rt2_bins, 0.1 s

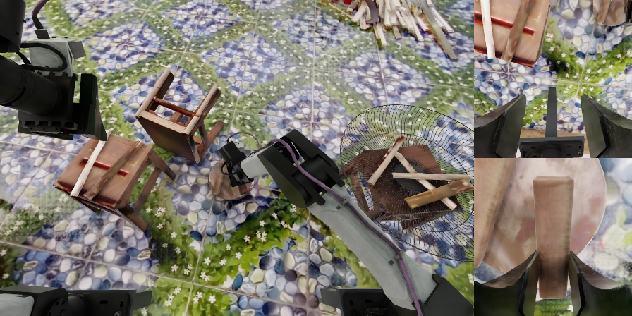R 402 -15 68, 41 8 -91, 26 -96 4, 32. L 305 290 535, 40 -2 -92, -4 -100 0, 64. Camera 67 1 875, 47 0 -88, 0 -100 0

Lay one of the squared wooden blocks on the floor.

0 123 128 131 128 128 135 255 131 125 121 128 128 128 67
